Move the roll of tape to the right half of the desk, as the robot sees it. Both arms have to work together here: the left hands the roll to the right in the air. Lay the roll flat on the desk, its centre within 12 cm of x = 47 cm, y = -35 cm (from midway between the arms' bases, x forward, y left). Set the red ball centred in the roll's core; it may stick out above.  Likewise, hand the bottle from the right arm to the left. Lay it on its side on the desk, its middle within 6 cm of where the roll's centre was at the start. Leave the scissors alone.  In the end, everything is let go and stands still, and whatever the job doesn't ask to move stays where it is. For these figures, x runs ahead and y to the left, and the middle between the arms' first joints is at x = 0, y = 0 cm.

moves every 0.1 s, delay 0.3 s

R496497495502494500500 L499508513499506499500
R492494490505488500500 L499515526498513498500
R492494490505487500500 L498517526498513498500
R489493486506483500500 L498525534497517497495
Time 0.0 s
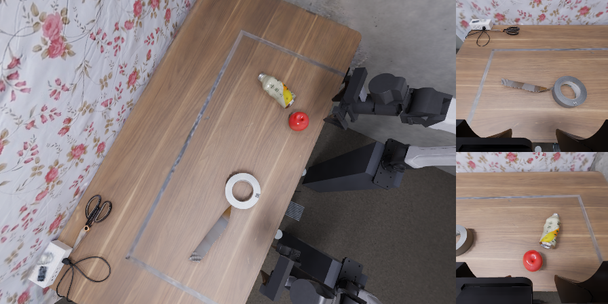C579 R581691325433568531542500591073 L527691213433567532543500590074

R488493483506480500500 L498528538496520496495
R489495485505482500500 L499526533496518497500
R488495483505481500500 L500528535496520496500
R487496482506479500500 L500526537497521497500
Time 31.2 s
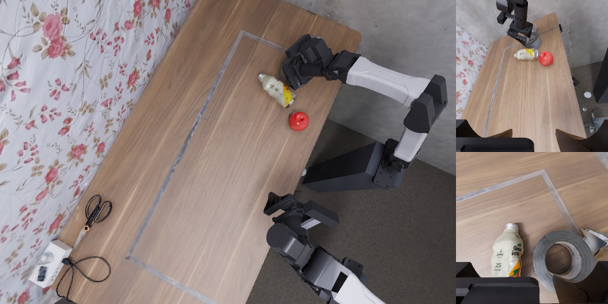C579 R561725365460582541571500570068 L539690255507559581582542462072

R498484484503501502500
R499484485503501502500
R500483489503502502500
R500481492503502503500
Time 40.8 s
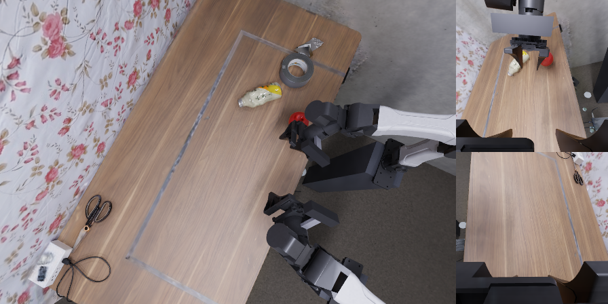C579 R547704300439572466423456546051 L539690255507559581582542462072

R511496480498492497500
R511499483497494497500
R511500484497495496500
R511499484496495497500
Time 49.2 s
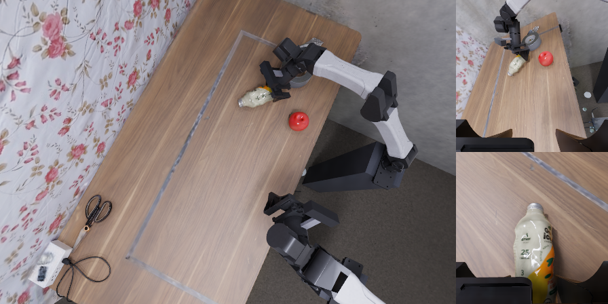C579 R542738361445580478466503594074 L539690255507559581582542462072

R491506499
R491506499
R493506499
R495505499
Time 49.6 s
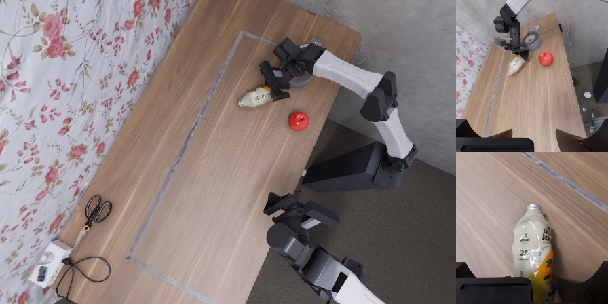C579 R542739361444580478466502594074 L539690255507559581582542462072

R498502500
R499499501
hold
hold
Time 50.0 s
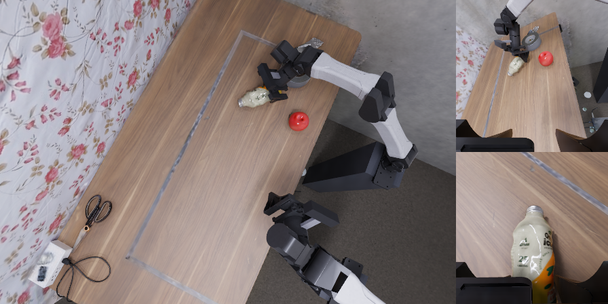C579 R540740360444580478465501594074 L539690255507559581582542462072

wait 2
R501499501500500500495
R501499500500500500495
R501499500500500500493
R501499500500500500493
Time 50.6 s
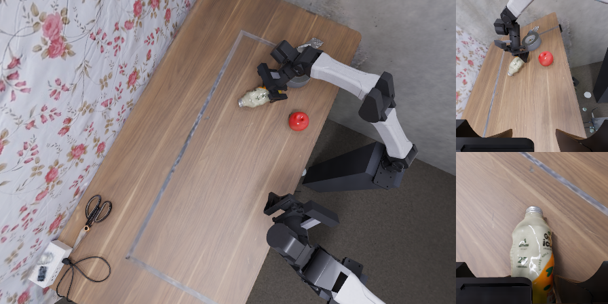C579 R540740360444580478465501594071 L539690255507559581582542462072

R501499500500500500495
R501499500500500500493
R501499500500500500495
R501499500500500500495
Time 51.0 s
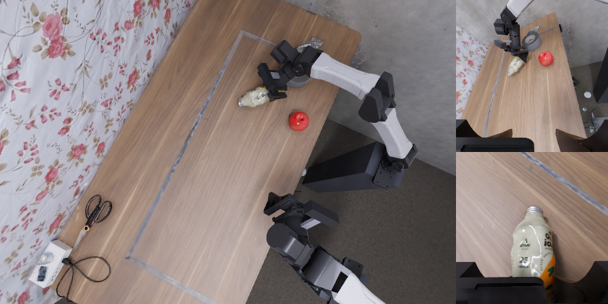C579 R540740360444580478465501594062 L539690255507559581582542462072

R501499500500500500507
hold
hold
hold
R500476500501500501505
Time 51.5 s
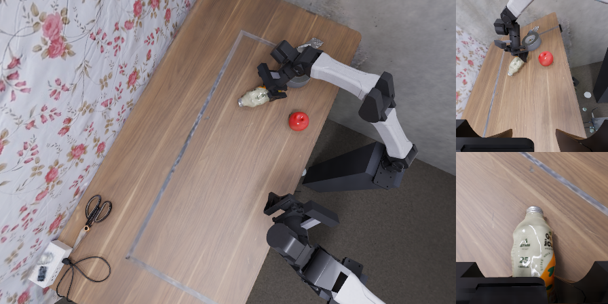C579 R540740360444580478465501594061 L539690255507559581582542462072

R500453500501500502500
R501433494503499504500
R500418489506498508500
R506433473507493507500
R509443460507488507500
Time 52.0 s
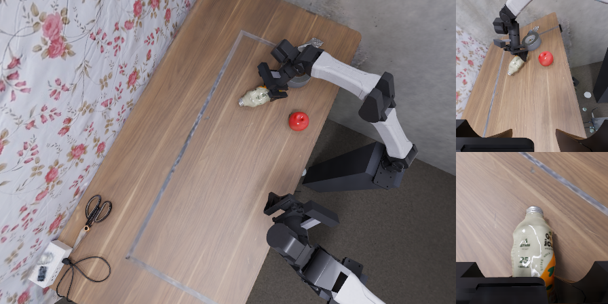C579 R539734361443579479465500594061 L539690255507559581582542462072

R507456455508485507500
R501466456509483509500
R497470459511482511500
R497470460511482513500
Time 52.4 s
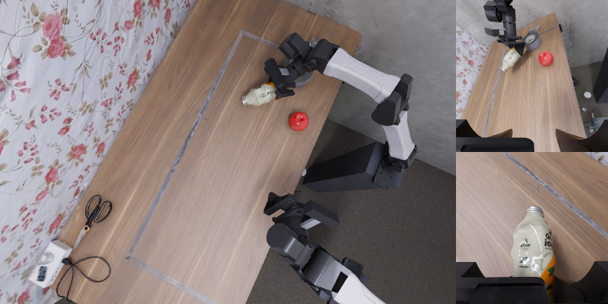C579 R544720349443579476457496590061 L539690255507559581582542462072

R495465461512481515500
R493461460512481516500
R492460460512481516500
R494462458511481516500
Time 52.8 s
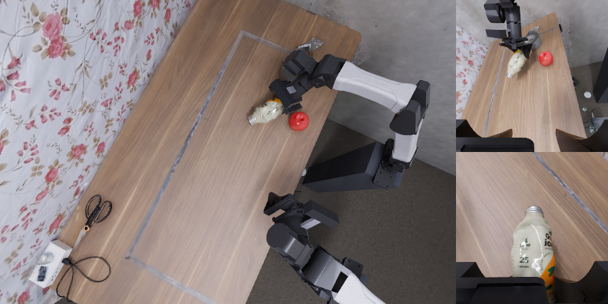C579 R547720336446579472445492583061 L539690255507559581582542462072

R496465457510481515500
R497467457510481514500
R497468458510481514500
R497468457510481514500
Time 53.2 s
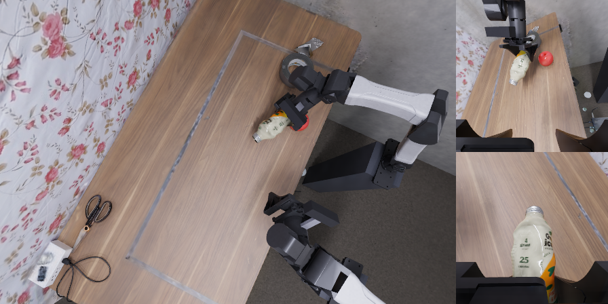C579 R548714321445577468432481570061 L539690255507559581582542462072

R498469460509483514500
R497472472508487512500
R497474478507489511500
R496476483507490511500
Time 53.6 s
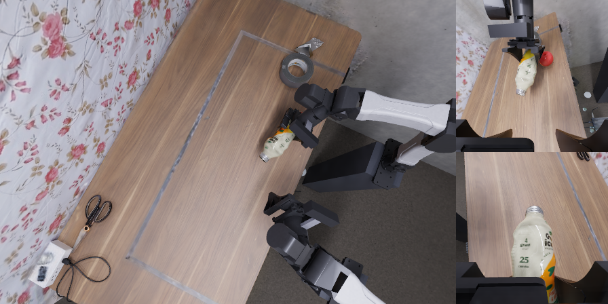C579 R549711308446576463423473558061 L539690255507559581582542462072

R498477482507491510500
R498477483506491510500
R497477486506493509500
R496478490505494509500
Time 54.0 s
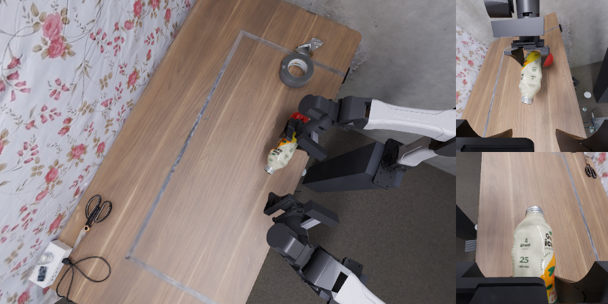C579 R550709300447575460419468549061 L539690255507559581582542462072

R496479491505495509500
R497480491505495508500
R497479491505494508500
R497479491505494509500
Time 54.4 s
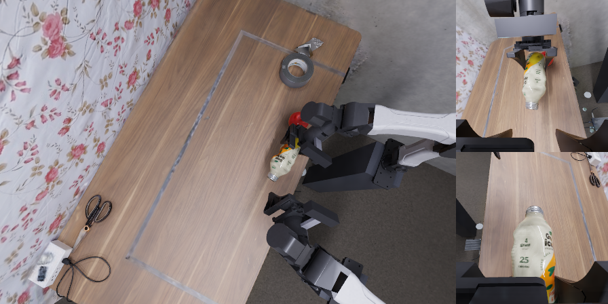C579 R550708297447574459417466545061 L539690255507559581582542462072

R497479494504495508500
R497480496504497508500
R496480498504498507500
R497481499503498507500
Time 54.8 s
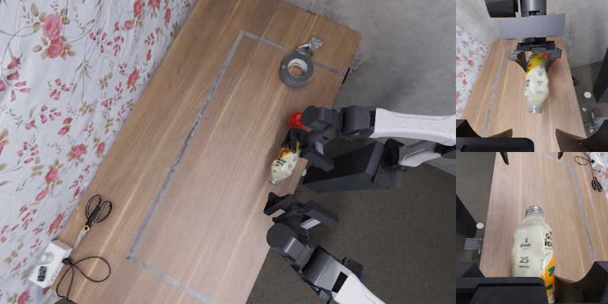C579 R551707294448574458416464541061 L539690255507559581582542462072

R497480499503498507500
R497481499503498507500
R497483499503498507500
R496488499502498505500
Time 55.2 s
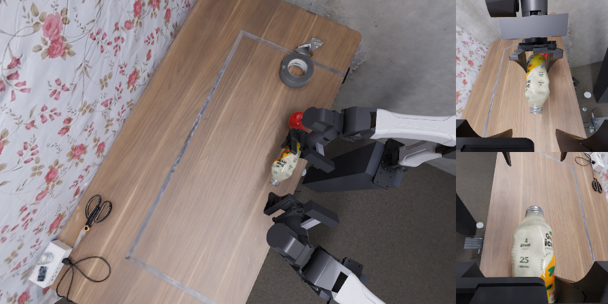C579 R551707294447574459416464541061 L539690255507559581582542462072

R496495500
R498500501
hold
hold
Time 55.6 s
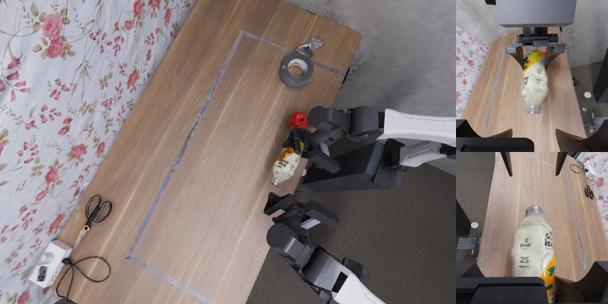C579 R550702294444572459418458539061 L539690255507559581582542462072

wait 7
L502506514498504501495
L504511524497506501495
L503513530496507502492
L500516529497506502495
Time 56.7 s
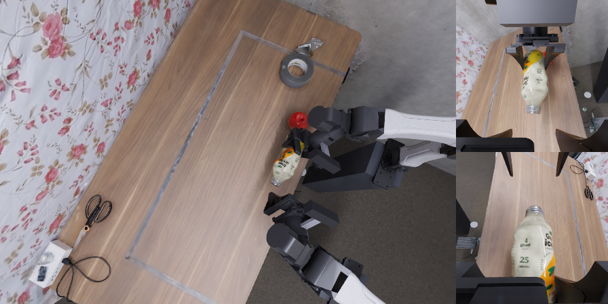C579 R550702294444572459418457538061 L539690255507559581582542462069

R500502499 L495513522498503503495
R500502499 L491510518500501504500
L490507518501500505500
L491506517502500505500
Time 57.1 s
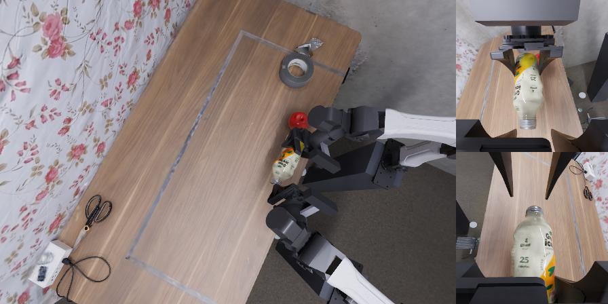C579 R550702294444572459418457538061 L542696263515562577581537454059

L492507515501500504500
L492510513
L493513512
L494514512
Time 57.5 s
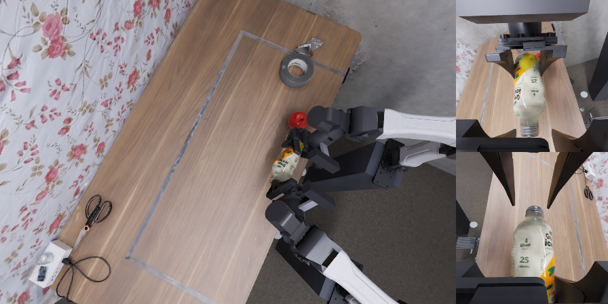C579 R550702294444572459418457538061 L541697266513561578579541454059

L495514511
L496512509
L496512506
L497512505
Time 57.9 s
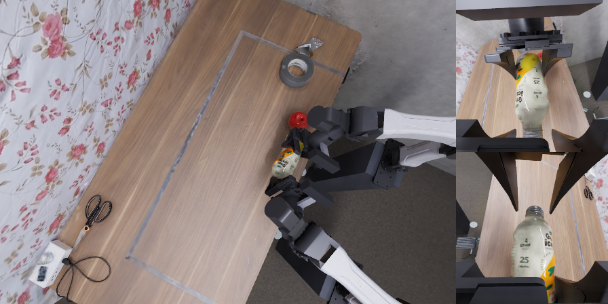C579 R550702294444572459418457538061 L540698268513561578578542454059

L497513504
L497513504498499500495
L498513504498499499495
L498512503498499499491
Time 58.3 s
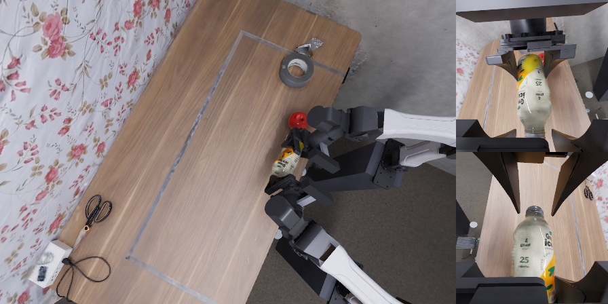C579 R550702294444572459418457538061 L540698269512561578578543454059

L499507501499499499491
L499502500500499500491
L500498500500500501491
L501499500500500500495
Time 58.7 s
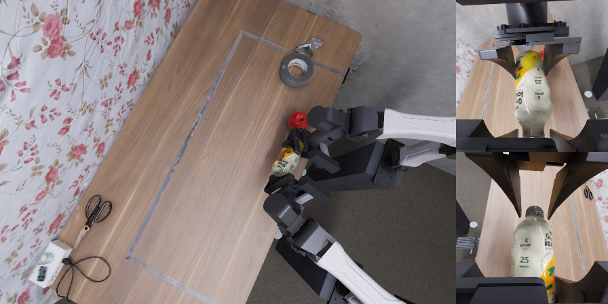C579 R550702294444572459418457538061 L539701270512562577579541454041

L501498500500500500491
L501498500500500500491
L501498500500501500495
L501498500500501500491
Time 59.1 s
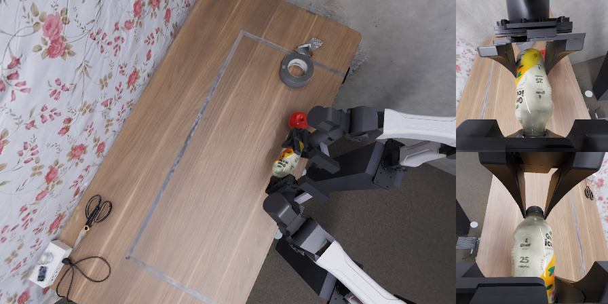C579 R550702294444572459418458538061 L539701270512562577579541455036

L501498500500501500495
L501498500500501500495
L501498500500500500495
L501498500500500500505
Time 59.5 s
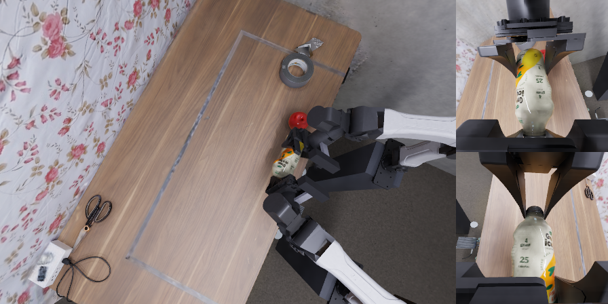C579 R550702294444572459418458538061 L539701270512562577579542455035

L501498500
L501498500
L501498500
L501498500
hold
L501498500
L501498500
hold
L501498500
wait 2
R500500500500500500514 L501499500500501500490
R500500500500500500513
R500500500500500500510
L497498500
L496497500
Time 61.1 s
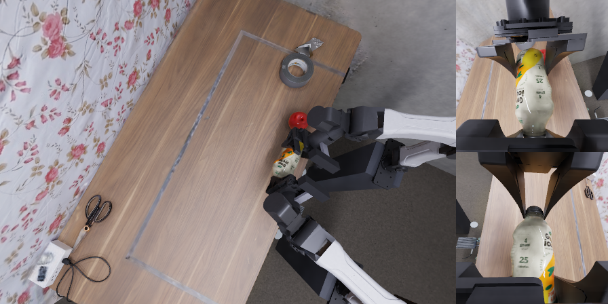C579 R550702294444572459418458538076 L540702270512563577579541454034

L496498500
L497499499
R508488503 L498500500
R516476507
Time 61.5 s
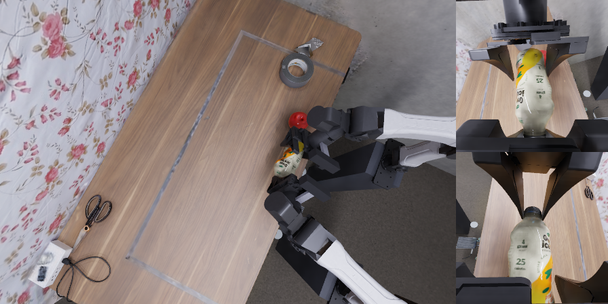C579 R550702294444572459418458538075 L540701270513563577579541454034

R516476506
R523475511499502499500
R529474516499505499500
R529478519497509498500 L489508492499497496490
R527485518496512497500 L479515484498495492490
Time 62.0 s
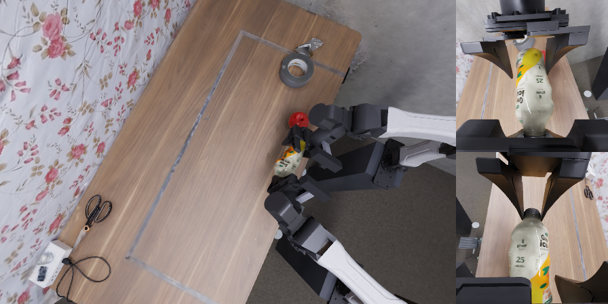C579 R552699296445573460418460540075 L540701270513562577578541454034

R523494515495514496500 L471521478497493489490
R522502514494515494500 L469527475495493486490
R522507515494516492500 L474529475495494485490
R523512518494517492500 L477527476495495484490
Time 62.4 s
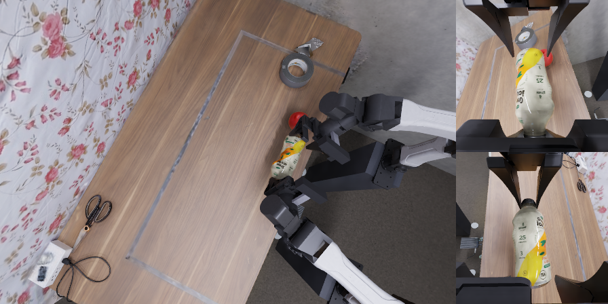C579 R556694302441572464422461550075 L532704265511562577583537458033

R522512514496514492500 L487520482496496487490
R522513515496515492500 L486520482497496487490
R520511516497515493500 L485521480496496486490
R522512519496517493500 L478524478496495484490
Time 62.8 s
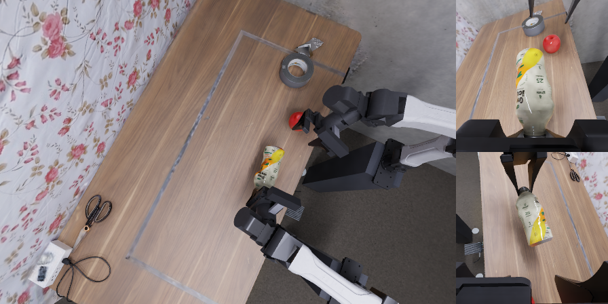C579 R559696305440573467428469562075 L522711258512564576590525464033

R520510517498514494500 L483522480496495487490
R519509517498515495500 L487525479496495486490
R518509517498516495500 L489526480496495484490
R519511520497518494500 L482528480496494483490
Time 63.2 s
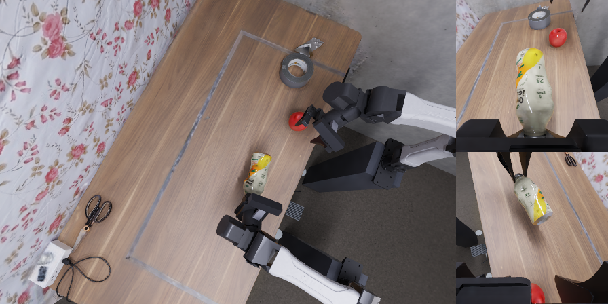C579 R562699309441575471434475571075 L514715253514565575594516469033

R516508517498514496500 L488524484497496486490
R516509520497516496500 L496532485497497489490
R518512522496519494500 L504537490498499492490
R517512520497517494500 L505535496499500494490
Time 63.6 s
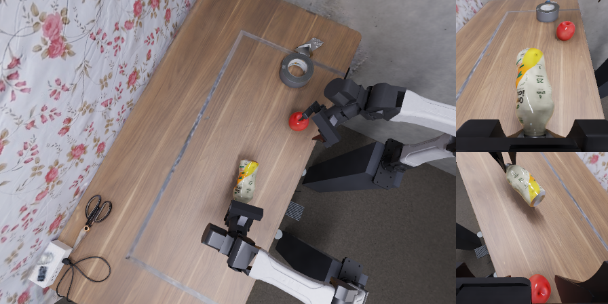C579 R565701313441577476443481580075 L507722247517565574596505474033

R519514523496520493500 L505543498499501495490
R520518524495522492500 L503548500500501497490
R522522528494525490500 L502541502
R523525530493527489500 L501532502
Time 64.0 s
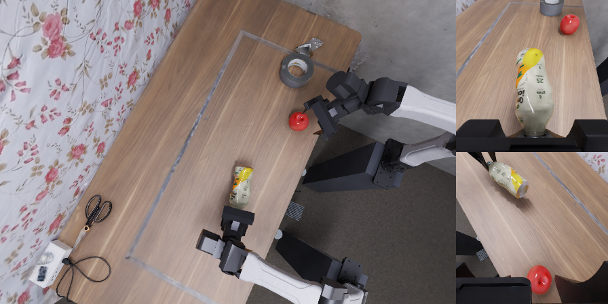C579 R568702319440578481455487588075 L507729244519566573597499475033

R520530528493526489500 L499521503
R517536526492525489500 L499515503
R508540517495518491500 L501514502
R500541510497511493500 L503514501
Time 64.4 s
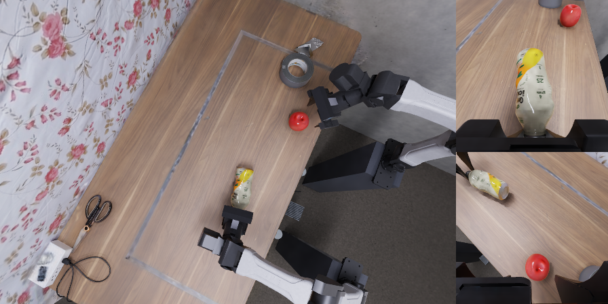C579 R572705327442581490476495597075 L508736244520566573597498475033

R499532505499506496500 L504514501
R500521504500504497500 L504514501
R503512503501503498500 L504513501500500497527
R503510502501503498500 L502510500500500498527
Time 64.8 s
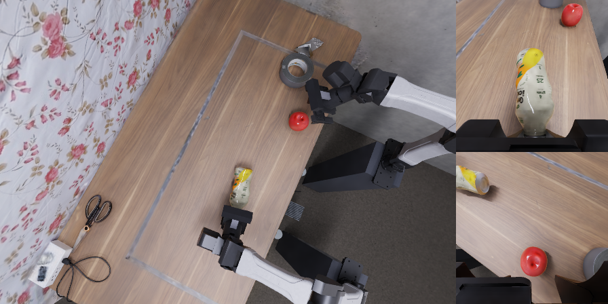C579 R573714331446584493489501599075 L507736245519566573597500475033

R505510501501502497500 L501505500500500499521
R505511501501502497500
R506510500500501497500
R504507499
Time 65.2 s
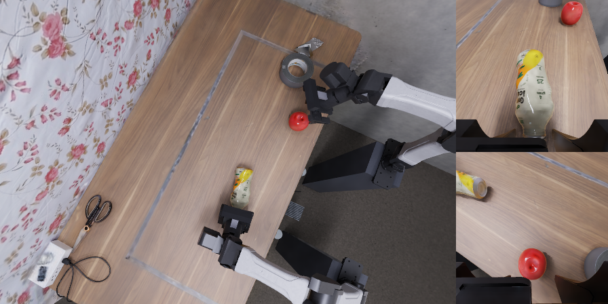C579 R572715331446584495491500600075 L508740245521565573597498475061

R502503499
L499487494
L497474488
L497461483
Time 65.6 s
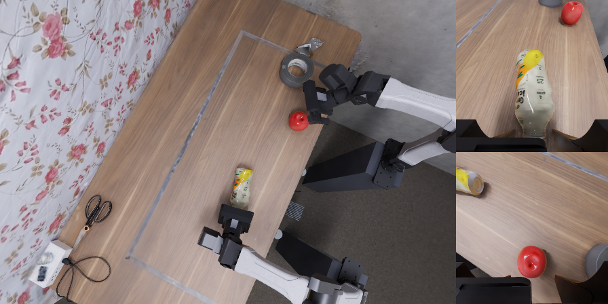C579 R573717331447585495492500600075 L508740245521565573597498475061

L496450479
L504447475500500500504
L514450475
L519452478
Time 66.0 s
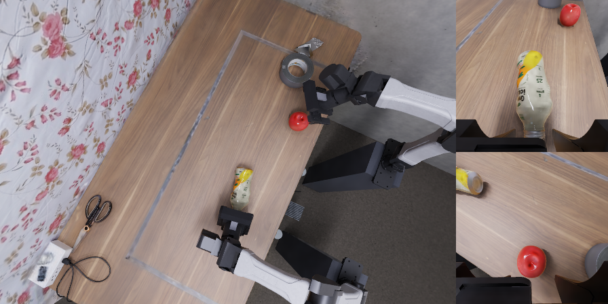C579 R573717331447585495492500600075 L506734242520565573597499475061

L519451483500501501510
L518453486501501503510
L517459487501500503505
L517466487
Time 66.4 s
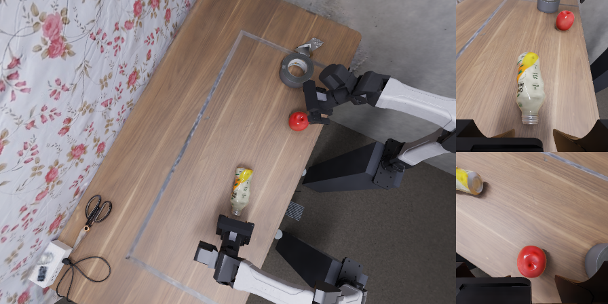C579 R573717331447585495492500600075 L509726235522565573597496475072

L517473488
L515477489
L514477490
L514476490
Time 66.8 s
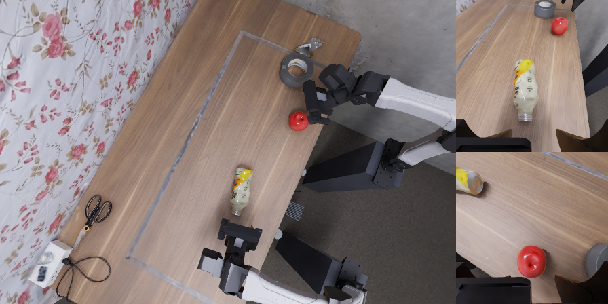C579 R573717331447585495492500600075 L511721233521565573597498475075

L514474490
L514475491
L512477492
L510480493
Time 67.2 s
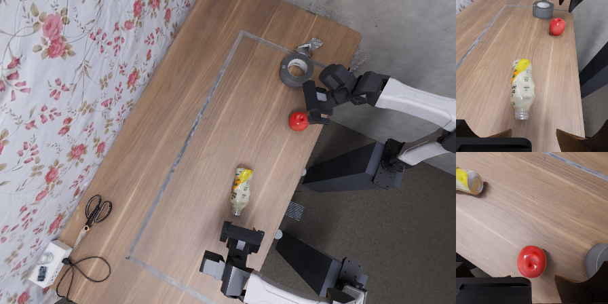C579 R573717331447585495492500600075 L512720232521565573597497475075

L509482494
L509482494
L509482495
L508484495
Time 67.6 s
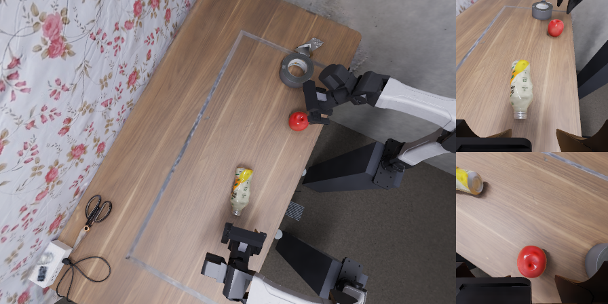C579 R573717331447585495492500600075 L513718231521565573597498474075

L505489497
L503496499
L501502500
L499504500
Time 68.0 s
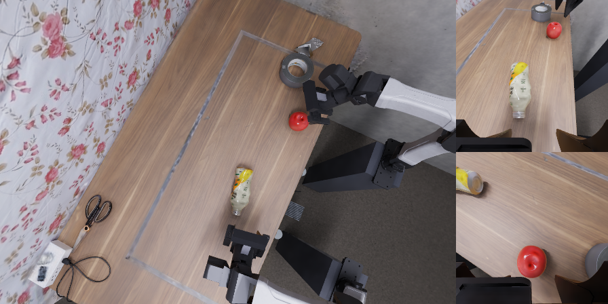C579 R573717331447585495492500600075 L515713230520565574597499475075

L499503500
L499503500
L499504500
L499503500
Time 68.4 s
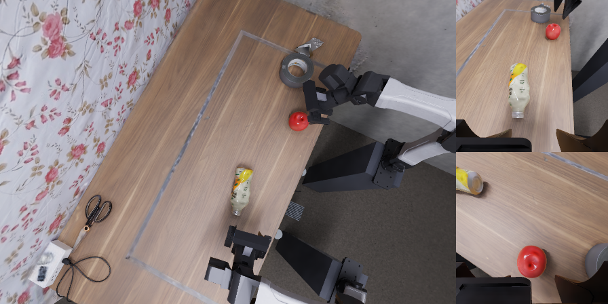C579 R573717331447585495492500600075 L516713230520565573597499475075

L499503500
L499503500
L499503500
L499503500
R495512498 L499503500
R490521497 L499503500
R487526497 L499503500
R486523500 L499503500
R486515505503502503500 L499503500
R486509507503502504500 L499503501
R487507508504502504500 L499502501
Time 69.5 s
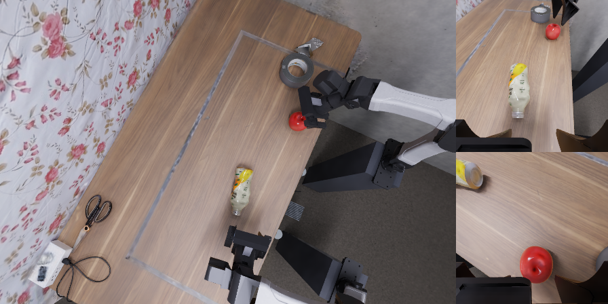C579 R572727328451587492490504599075 L516713230520565573597498475075

R489506507503502504500
R492507506503502503500
R494507506503502502500
R495507506503502502500
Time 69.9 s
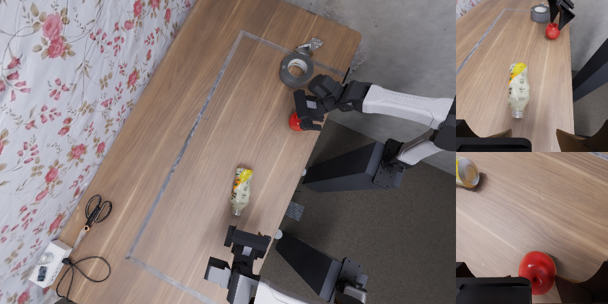C579 R570730329449586492490503599075 L515714230521565573597498475075

R496507506502502501500
R496505505
R497503504
R498501504
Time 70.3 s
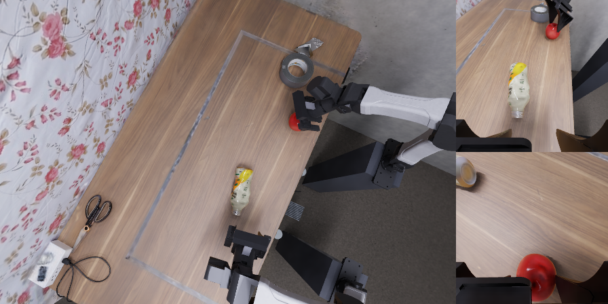C579 R569732329448585493490502599075 L515714230521565573597498475075

R498500504
R498500504
R498500504
R499500503
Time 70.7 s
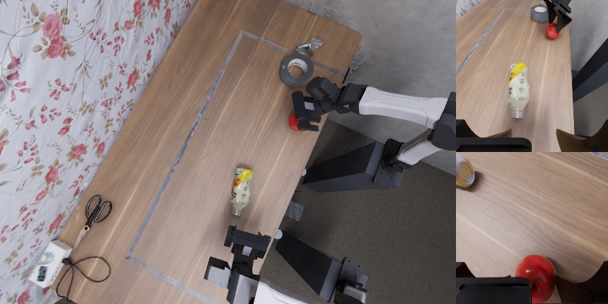C579 R569732329448585493490502600075 L515714230521565573597498475075

R499500503
R499500502
hold
hold
hold
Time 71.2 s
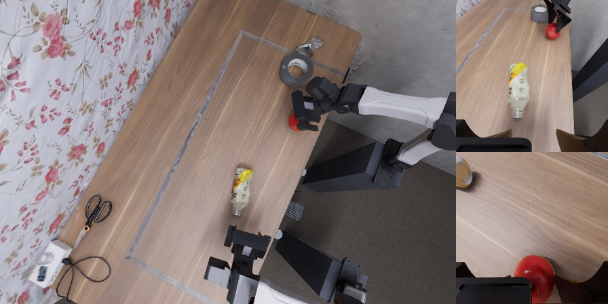C579 R569733330448585495492501600075 L515714230521565573597498475075

hold
R500500500500500500495
R500500500500500500495
R500499500500500500495
R500500500500500500495
